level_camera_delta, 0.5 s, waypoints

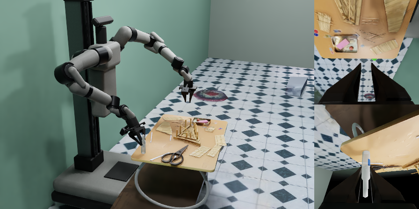R -75 768 1543, 44 85 -29, 63 -6 77, 19. L 189 696 1977, 0 100 0, -96 0 28, 25. Camera 829, 0 34 94, 100 0 0

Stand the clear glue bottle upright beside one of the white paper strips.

R499501500500500500540 L500500500500500500501
